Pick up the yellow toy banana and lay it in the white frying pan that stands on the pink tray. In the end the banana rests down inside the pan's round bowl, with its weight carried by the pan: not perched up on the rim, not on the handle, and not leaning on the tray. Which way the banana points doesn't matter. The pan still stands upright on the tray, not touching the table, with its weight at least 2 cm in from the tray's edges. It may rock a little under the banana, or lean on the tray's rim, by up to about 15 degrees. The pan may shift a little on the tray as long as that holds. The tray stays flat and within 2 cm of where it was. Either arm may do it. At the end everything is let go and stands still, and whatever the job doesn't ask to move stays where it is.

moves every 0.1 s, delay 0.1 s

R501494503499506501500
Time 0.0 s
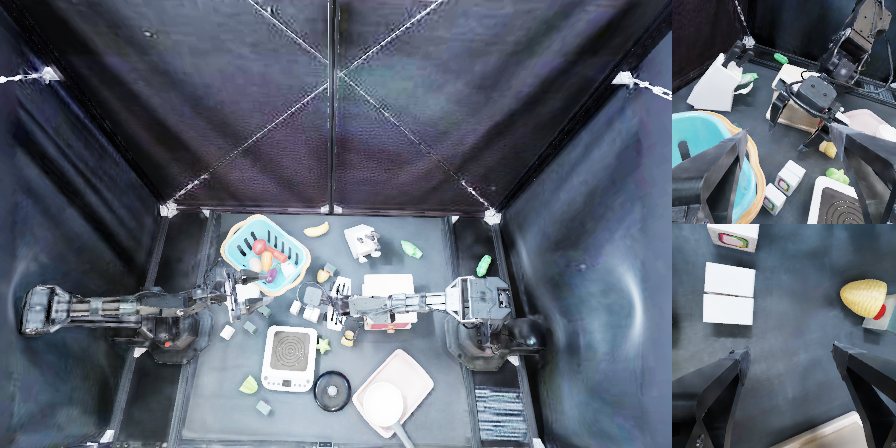C564 R499799328465590528522479595062 L459754326595517528531476408063

R502488505497511502500
R502480508496517504500
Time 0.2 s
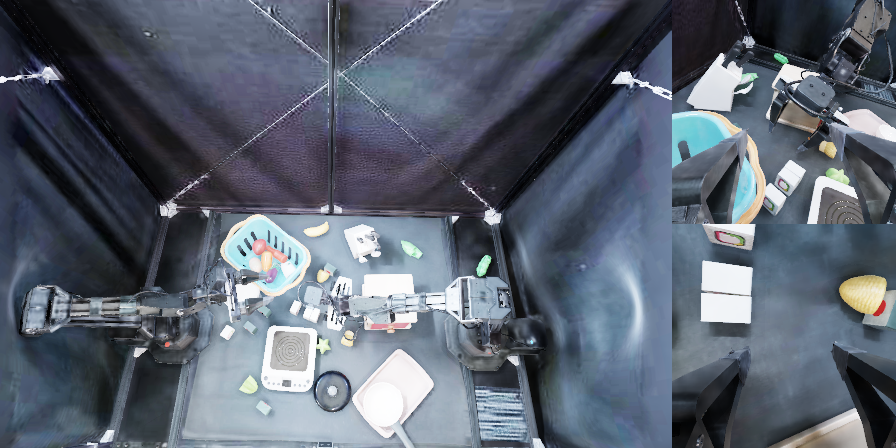C564 R500799328467590528526480595062 L459754326595517528531476408063

R500472511496520506500
R499467512496521507500
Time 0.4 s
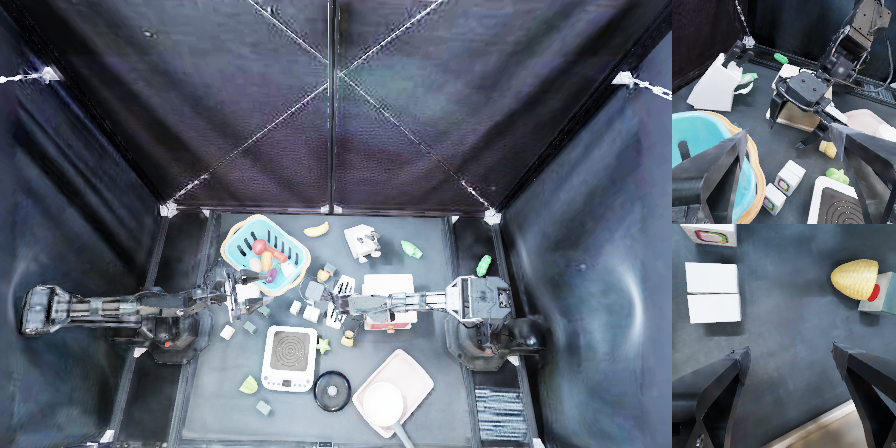C564 R502798330470591529536483592062 L459754326595517528531476408063

R499464513495522508500
R499465515495522508500
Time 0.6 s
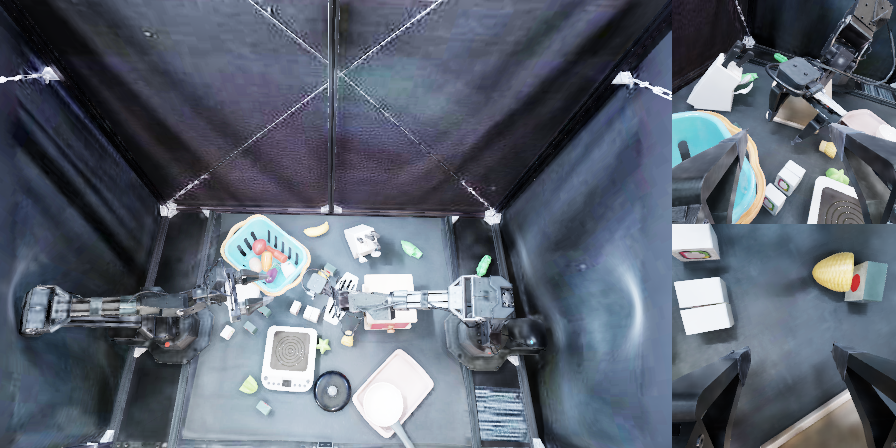C564 R502794331472591531549486586062 L459754326595517528531476408063

R499467517496522508500
R499468518496522508500
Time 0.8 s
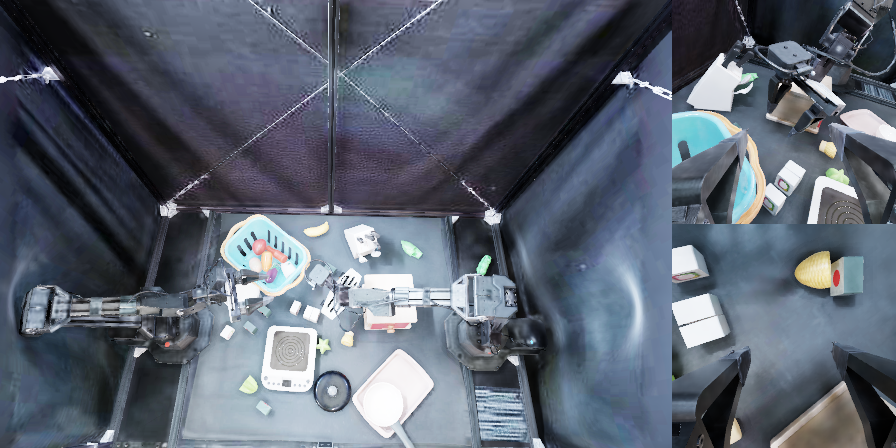C564 R503791334474591532561490579062 L459754326595517528531476408063

R499470518496522507500
R499470521496522507500
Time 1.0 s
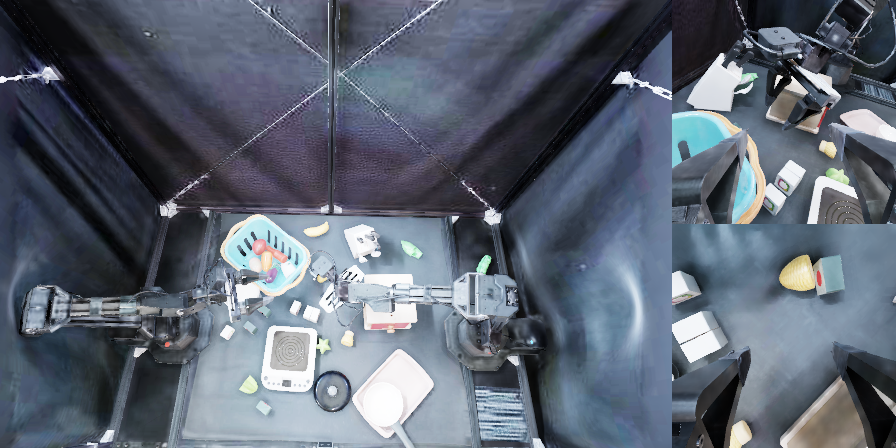C564 R503787336476591533571494570062 L459754326595517528531476408063

R498471522496522507500
R498474523496522507495
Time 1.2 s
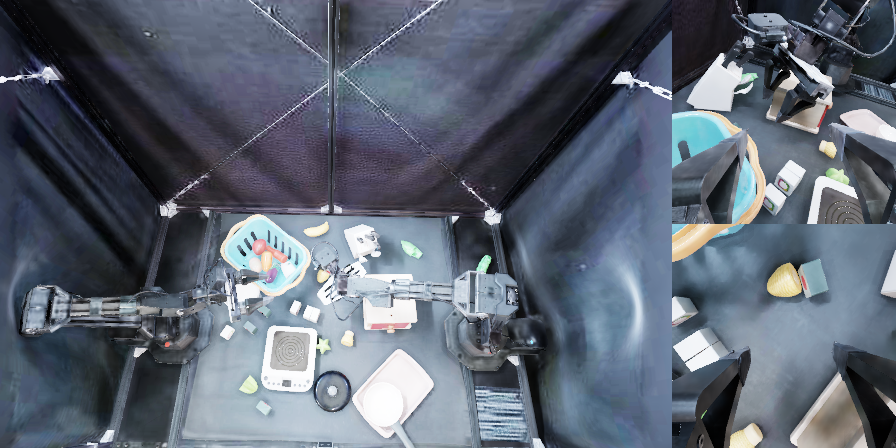C564 R504784340478592533580498559062 L459754326595517528531476408063

R498477524495522507495
R498481524495521507500
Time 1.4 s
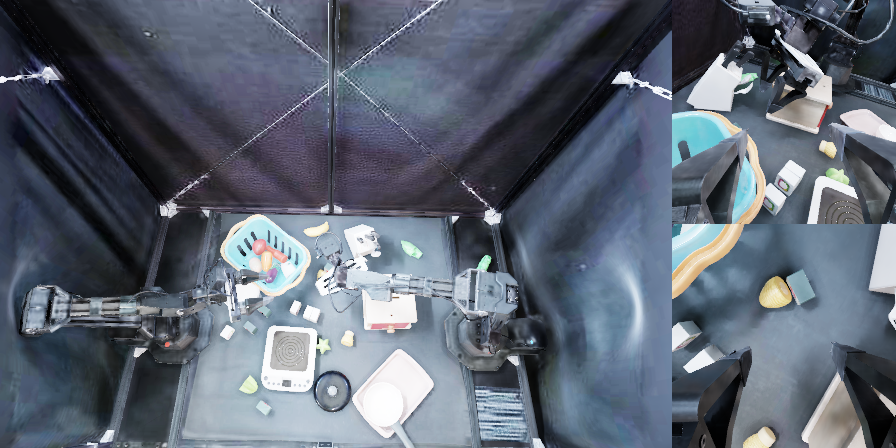C564 R504781342479592534586501550061 L459754326595517528531476408063

R498484525496521506500
R497488525496522505500
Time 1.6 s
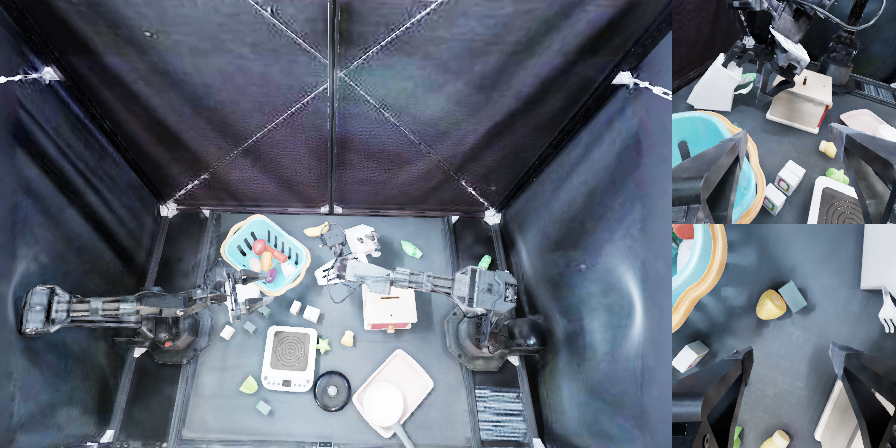C564 R504778347481592533593507535058 L459754326595517528531476408063

R497489525496522505500
R496491526496522505500
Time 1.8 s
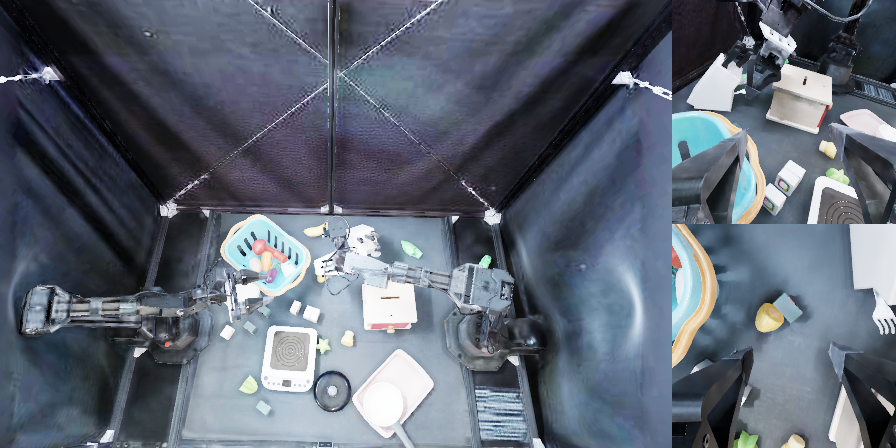C564 R504777351483593533597510521058 L459754326595517528531476408063

R496492528496522506500
R495495527495521506500
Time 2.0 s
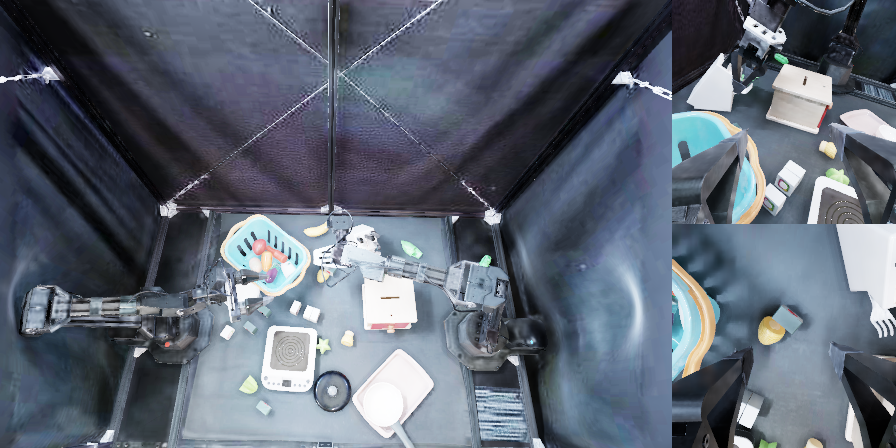C564 R504777356485594532599513507058 L459754326595517528531476408063

R494495527496521506500
R494497526496522505500
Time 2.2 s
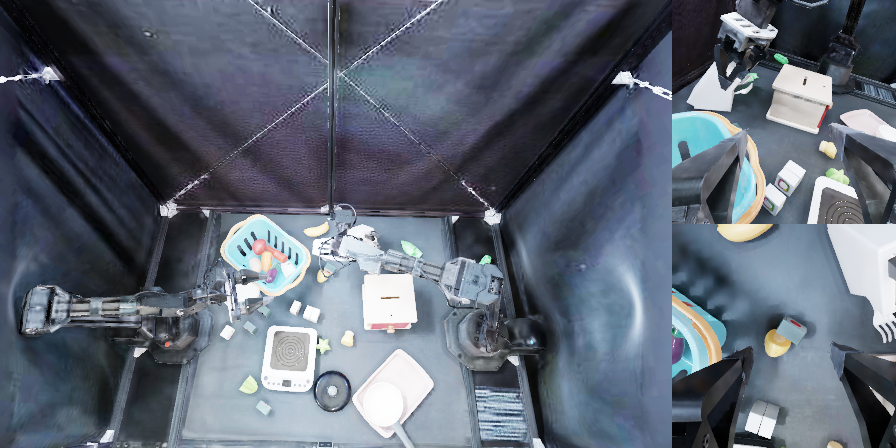C564 R503777360487594531598516493058 L459754326595517528531476408063

R493498525496522505500
R492499524496521506500
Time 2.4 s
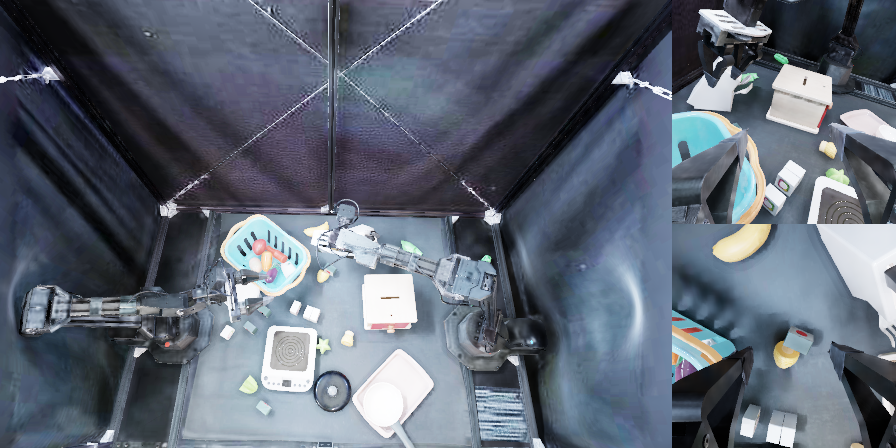C564 R502777364489595530596518479058 L459754326595517528531476408063

R492500525496521506500
R492502525496521505495
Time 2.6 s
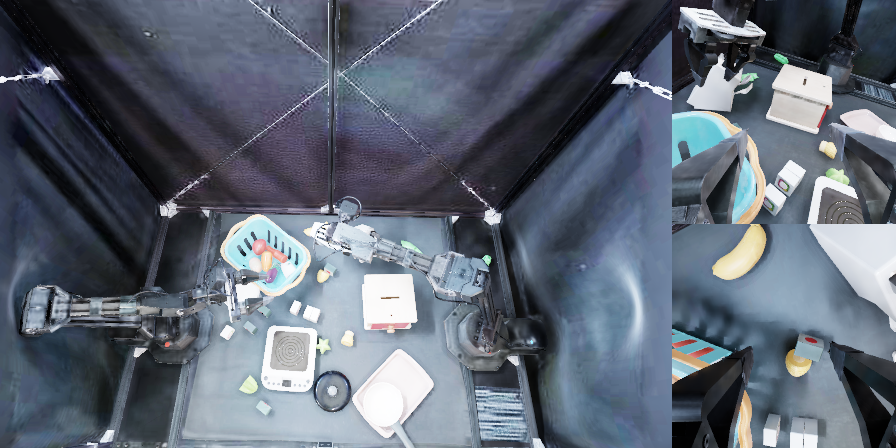C564 R501779368490595528592519465058 L459754326595517528531476408063

R492503525495522505495
R492504524496522506500
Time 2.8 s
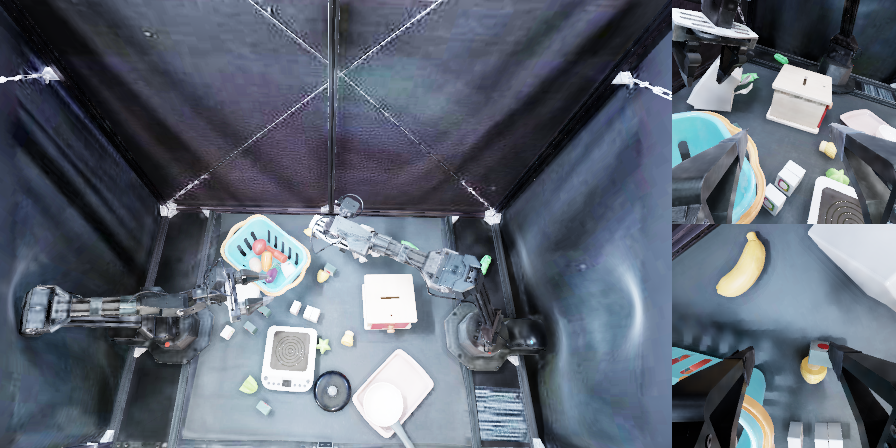C564 R500780371491596527587520456056 L459754326595517528531476408063

R491504523496522506500
R491504522496521506500
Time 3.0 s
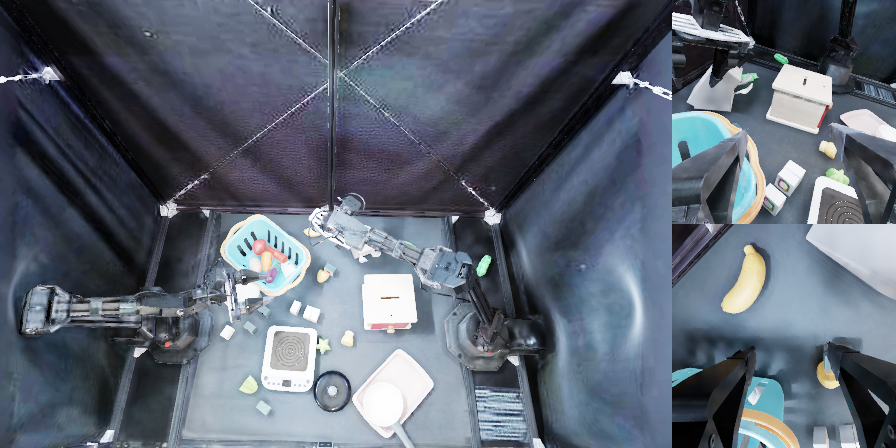C564 R498783376493597524577520440054 L459754326595517528531476408063

R492504521496520505500
R494500515498514504500
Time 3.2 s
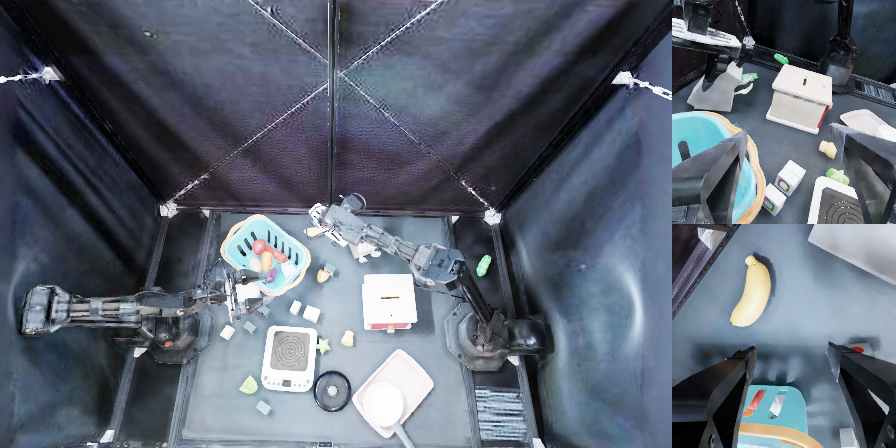C564 R497785380493597522568520430054 L459754326595517528531476408063

R494499512499512503500
R494498511499511503500
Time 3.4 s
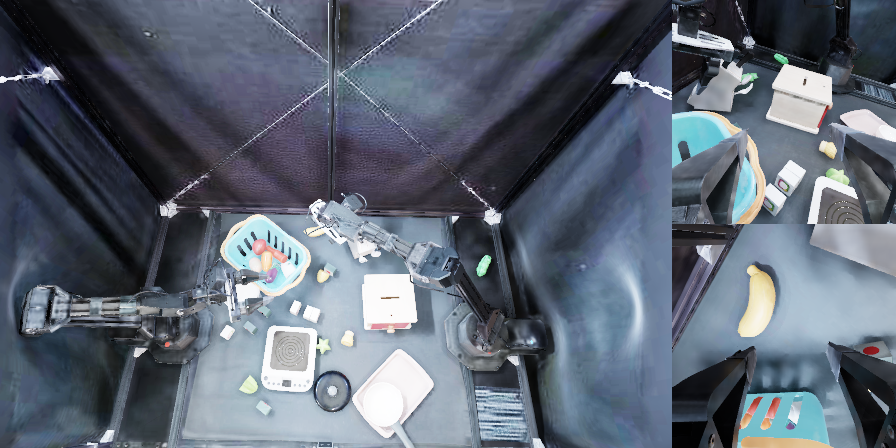C564 R496787382494598520561520423054 L459754326595517528531476408063

R494498511499511504500
R495497510499509504500
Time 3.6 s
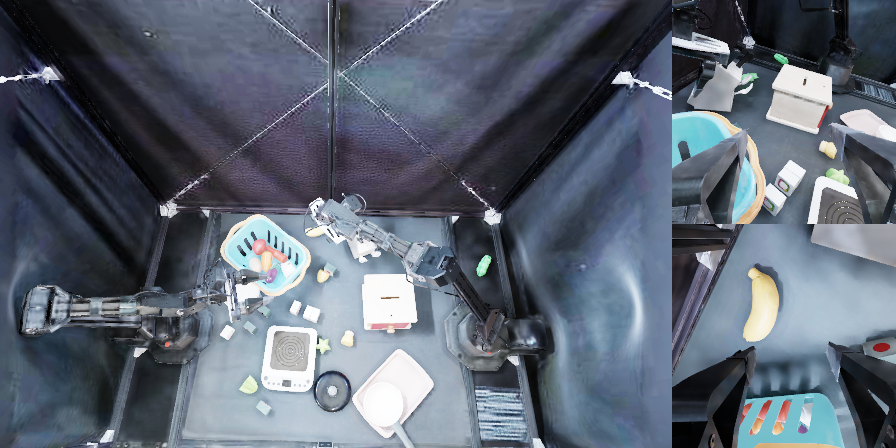C564 R495788383494598520557519420054 L459754326595517528531476408063

R496495510499509504500
R496494509499510503500
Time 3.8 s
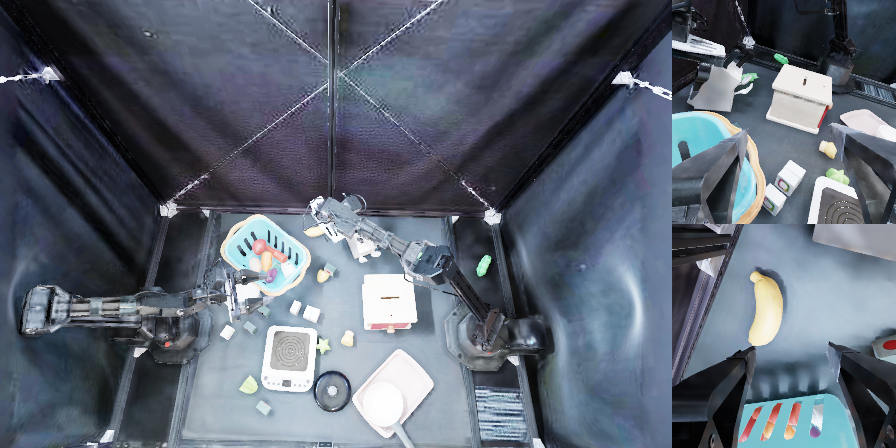C564 R494789385494598518550519416054 L459754326595517528531476408063

R497495509499511503500
R496495508499510503500
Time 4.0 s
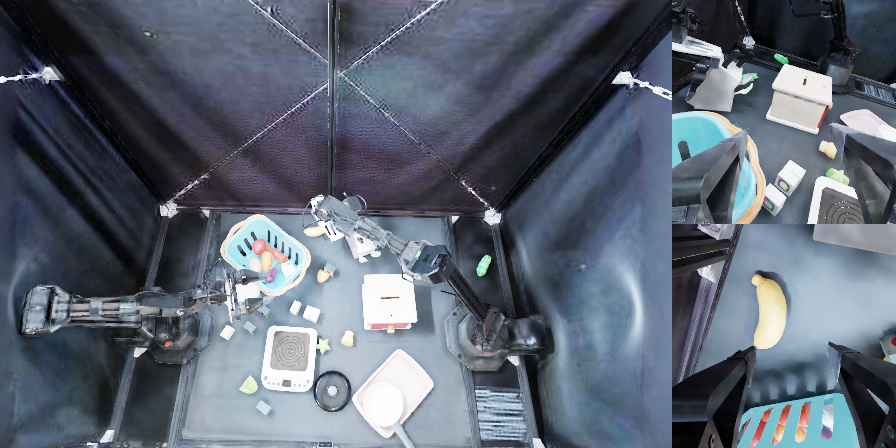C564 R494790386494598517545518412054 L459754326595517528531476408063

R497493508500508503500
R498491505500504503500
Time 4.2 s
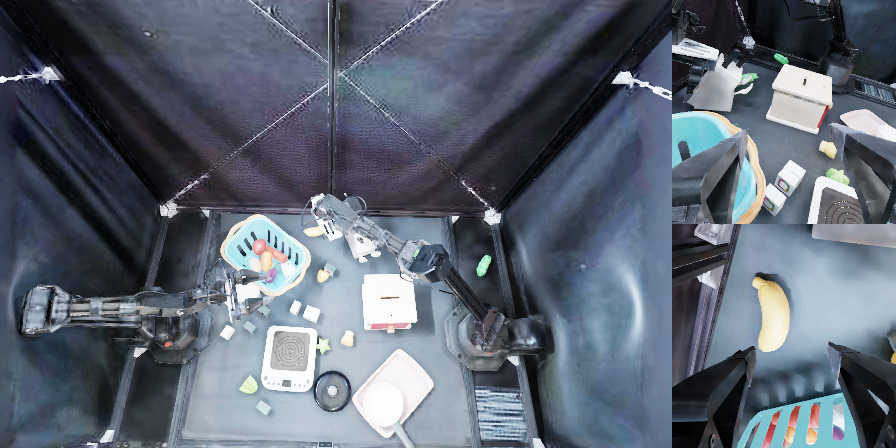C564 R493791388494599516539517410054 L459754326595517528531476408063

R499490503
R498490502
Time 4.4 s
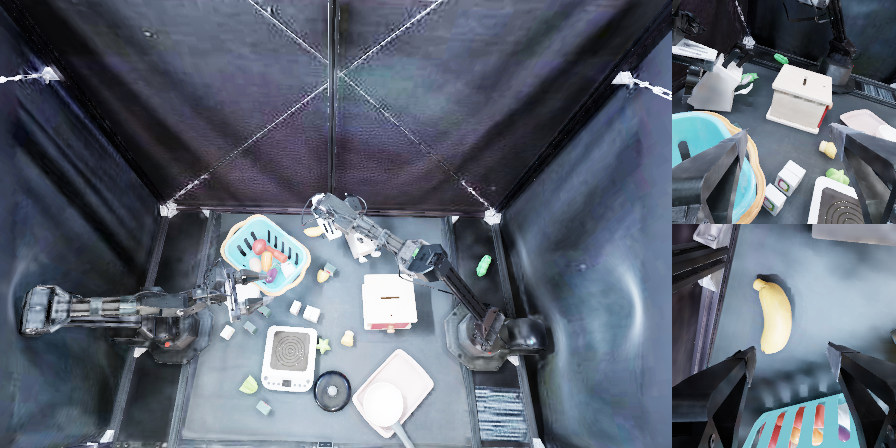C564 R493791388494599515537517409054 L459754326595517528531476408063

R498490503
R499491502
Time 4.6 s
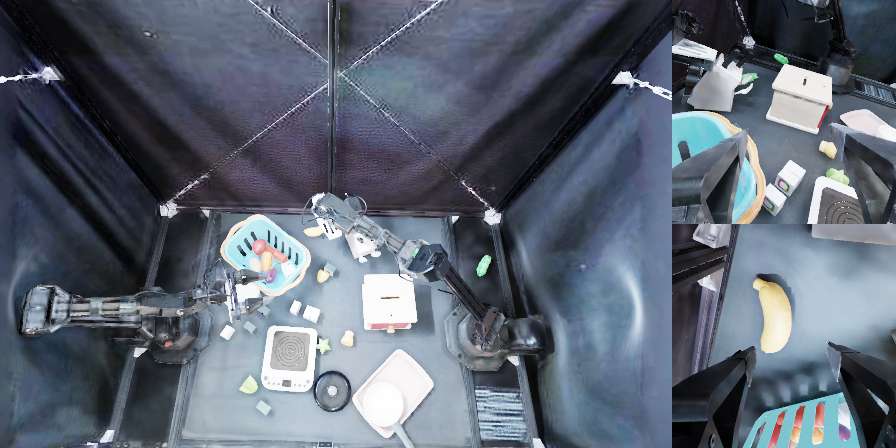C564 R493791388494599515537516409054 L459754326595517528531476408063

R499490502
R499490502
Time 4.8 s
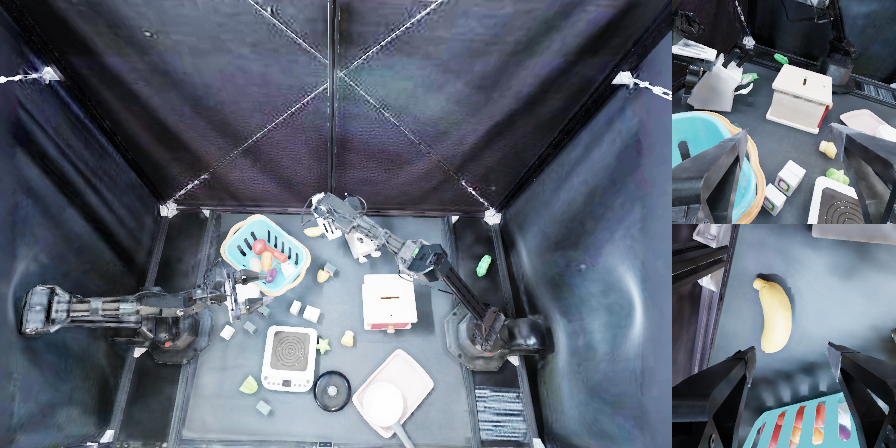C564 R493791388494599515537516409054 L459754326595517528531476408063

R499490501
R499490501
R499490503
R499491502
R499491502
R498490501
R499490502
R499491502
R499490501
R499490502
R499490501
R499490502
R499491501
R499490502
R499490502
R499491502
R498490502
R499490502
R496499504502502501500
R494507505502503501500
R491516506502504501500
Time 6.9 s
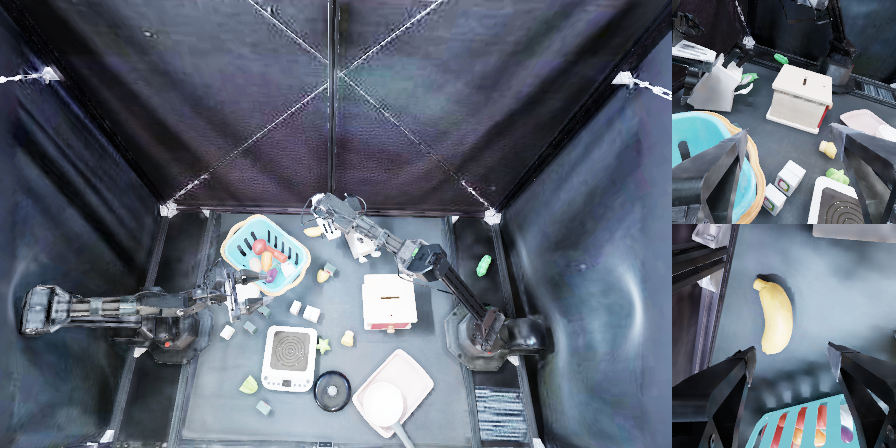C564 R493792388495599515536516408054 L459754326595517528531476408063

R489519506502504502500
R489519506502504502500
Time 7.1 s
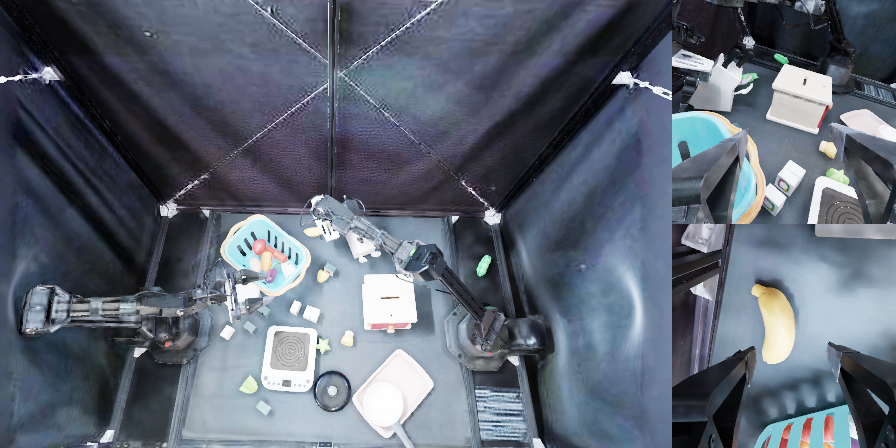C564 R492797389495599515533516407054 L459754326595517528531476408063

R490514506502503502500
R492510505502503502500
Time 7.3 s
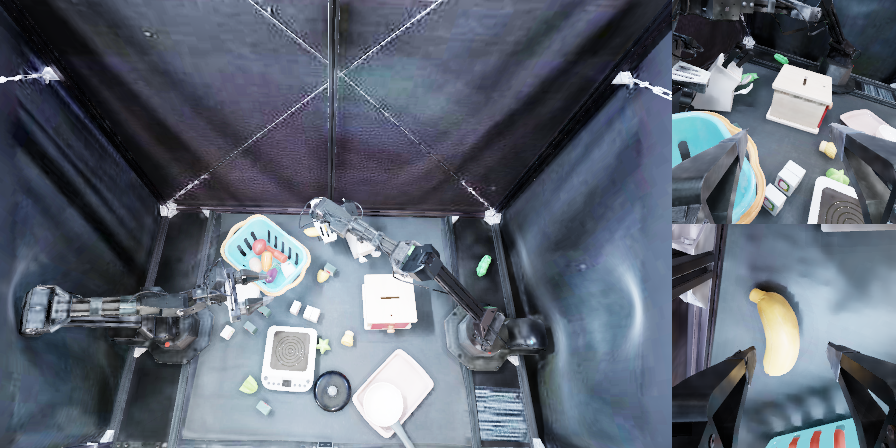C564 R491802390496599515531516406054 L459754326595517528531476408063

R493506503
R494503504
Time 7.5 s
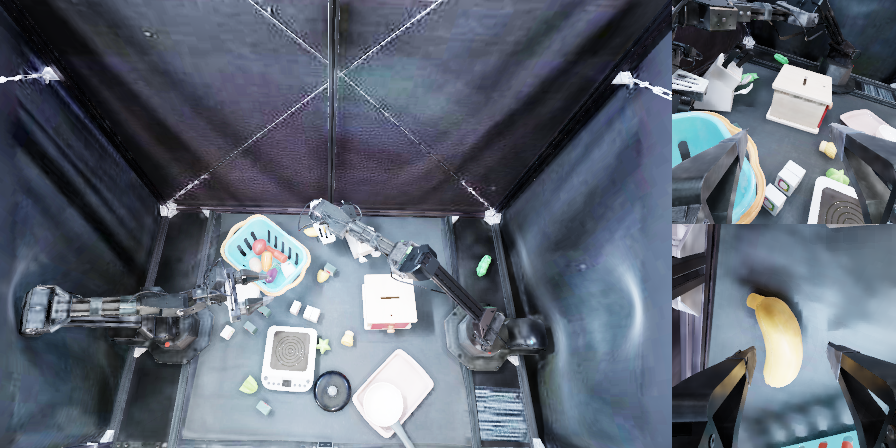C564 R490806391496599515529516406054 L459754326595517528531476408063

R494500503
R494499502
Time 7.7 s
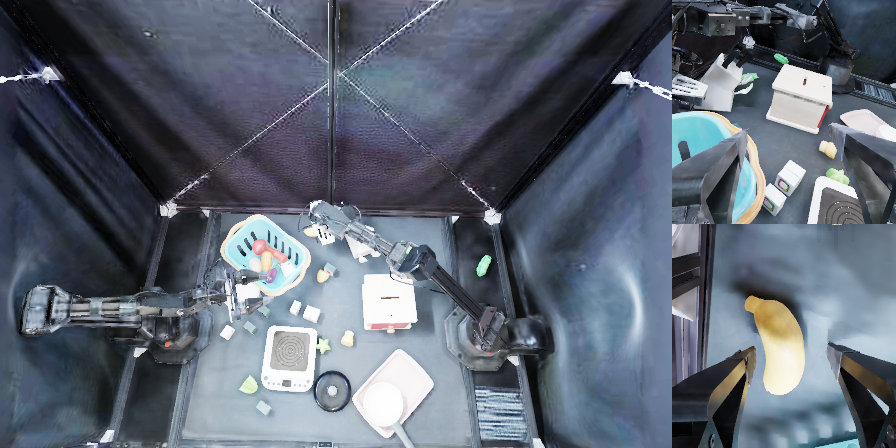C564 R490808391496599515529516406054 L459754326595517528531476408063

R495497503
R495497503
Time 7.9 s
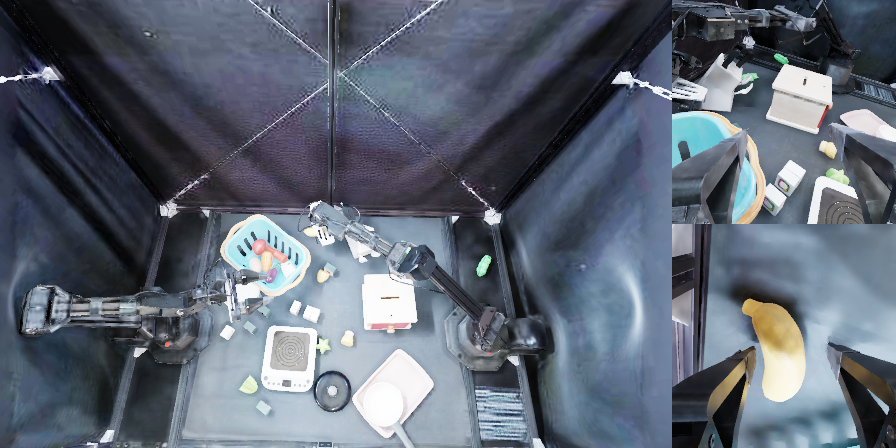C564 R489810391496599516529516406054 L459754326595517528531476408063

R496497503
R497498503
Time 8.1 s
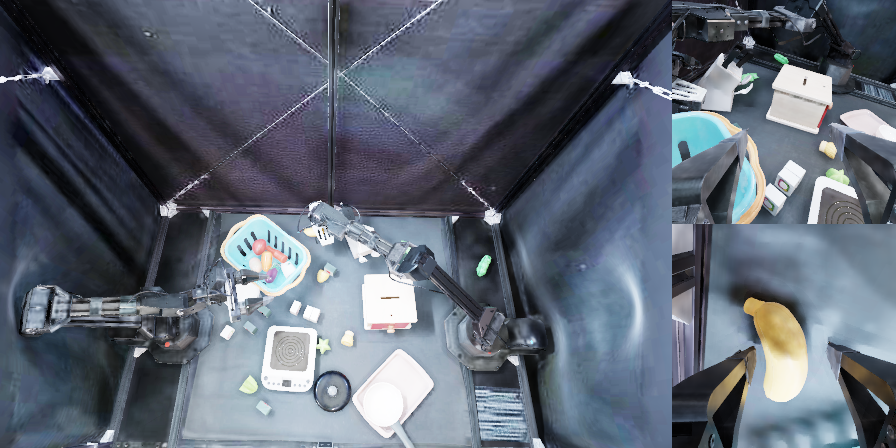C564 R489810392495599516529517406054 L459754326595517528531476408063

R497499502
R498500502501500500460
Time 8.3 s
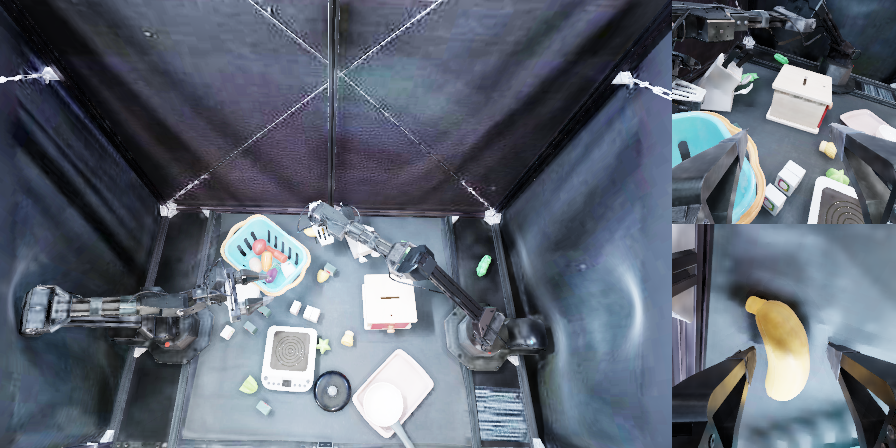C564 R489810392495599516529517406054 L459754326595517528531476408063

R499500501501500500460
R499499501501500500461
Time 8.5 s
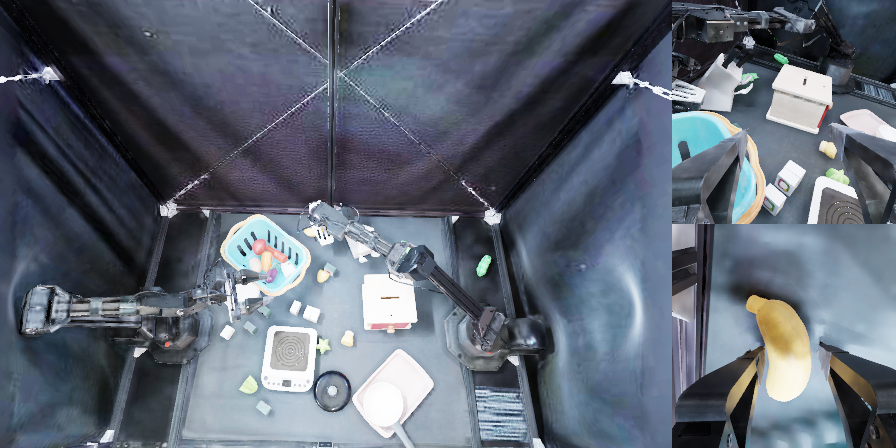C564 R488810392494598516529517406040 L459754326595517528531476408063

R499498501501500500472
R499497501501500500473
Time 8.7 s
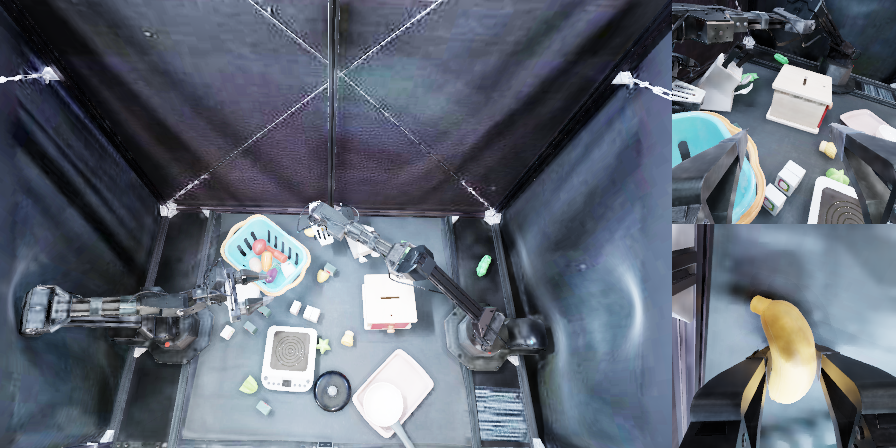C564 R488811392495598516529517406028 L459754326595517528531476408063

R499497501501500500473
R499497501
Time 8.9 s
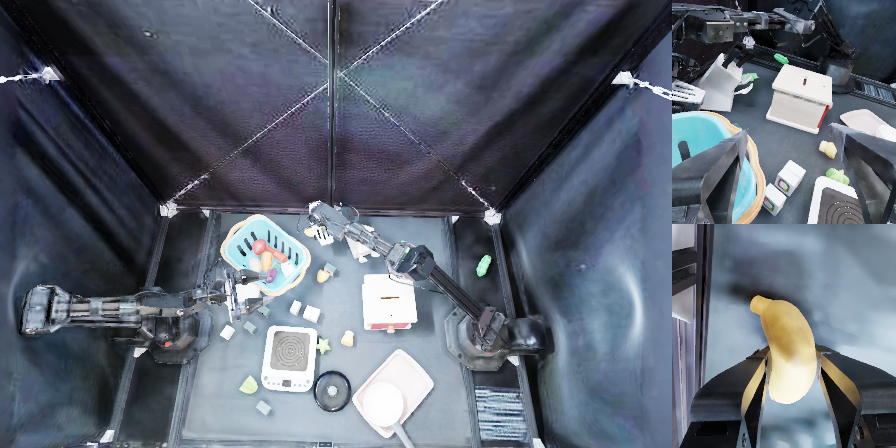C564 R488811392495598516529517406028 L459754326595517528531476408063

R499498500
R499497501
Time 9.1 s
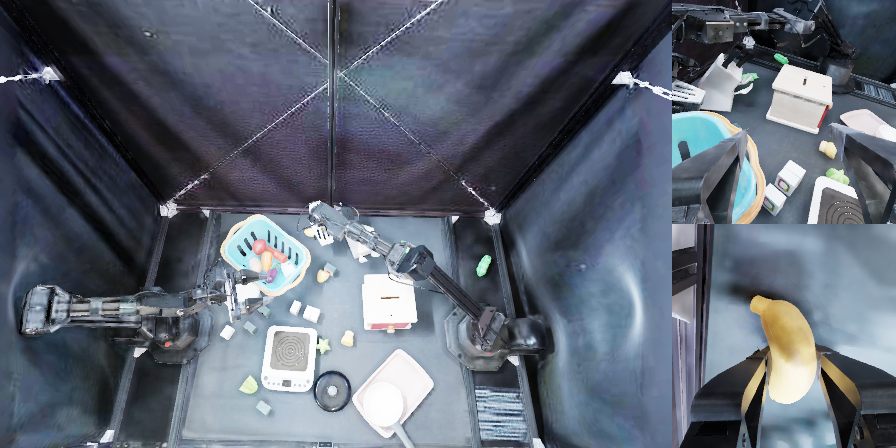C564 R488811392495598516529517406028 L459754326595517528531476408063

hold
R499497500
R500497501
hold
R499498501
hold
R499497501
hold
R502482496501496500490
R504464491501492500490
R507445484501486501490
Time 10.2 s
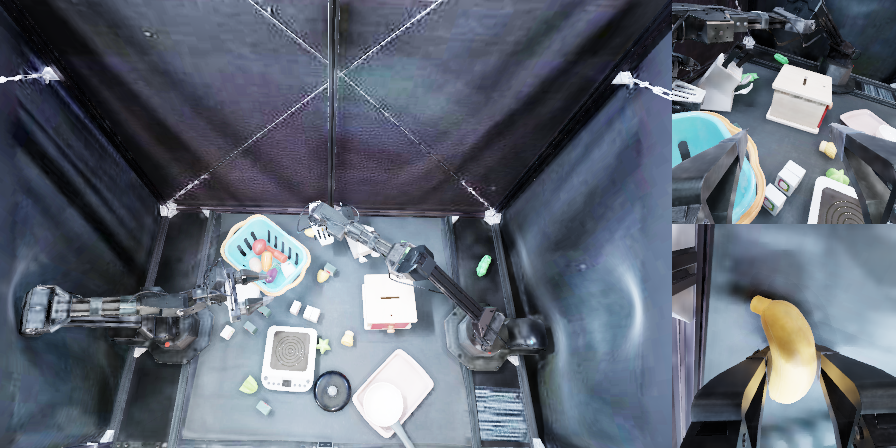C564 R489810392495599516531517406028 L459754326595517528531476408063

R507427480502483503490
R506420478502482504490
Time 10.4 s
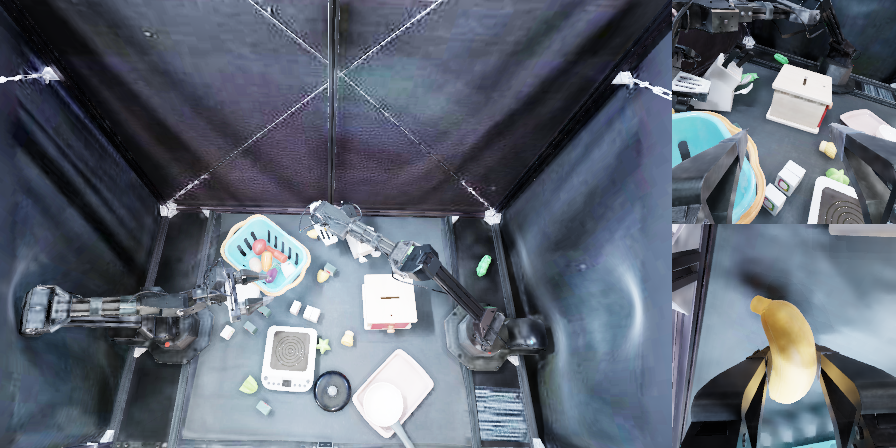C564 R492804389495599514539515409028 L459754326595517528531476408063

R507420476502481503490
R509425469502481502490
